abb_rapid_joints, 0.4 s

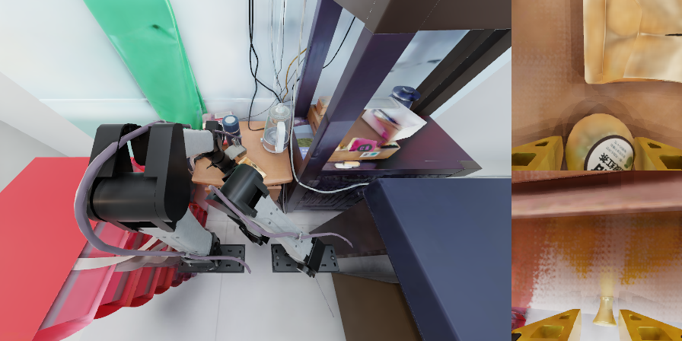R joints 59 140 20 76 34 41, 238 64 262, 79 22 -57, 13 -97 -19, 21. L joints 0 100 56 -33 14 44, 337 112 380, 21 -24 -95, -71 -70 2, 39. Camera 0 5 914, 52 0 -85, 0 -100 -1
T_ROB_R: MoveAbsJ [59.0,140.1,20.2,76.3,34.5,41.1], vmax, fine, tool0;
T_ROB_R: g_MoveTo 20.6;
T_ROB_L: MoveAbsJ [0.5,100.4,55.9,-32.9,14.4,43.8], vmax, fine, tool0;
T_ROB_L: g_MoveTo 38.9;

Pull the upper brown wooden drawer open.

T_ROB_R: MoveAbsJ [59.1,139.8,20.2,76.2,34.7,41.4], vmax, fine, tool0;
T_ROB_R: g_MoveTo 11.9;
T_ROB_L: g_MoveTo 29.9;
